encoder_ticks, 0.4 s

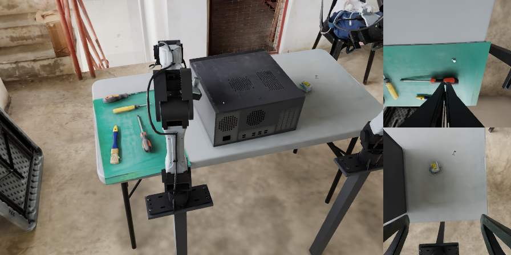R joints -13 78 98 -85 -5 -10, 275 -394 302, 44 -1 -90, -3 -100 -1, 98. L joints -9 89 78 -78 0 78, 267 305 160, 2 1 -100, -100 -5 -2, 5. Camera -595 449 906, 70 -17 -69, -24 -97 0
1898,2935,3163,1086,1990,1933,98,1951,3057,2939,1155,2044,2941,5

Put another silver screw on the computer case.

1898,2935,3163,1086,1990,1933,98,1837,3094,3088,1022,2049,2560,0
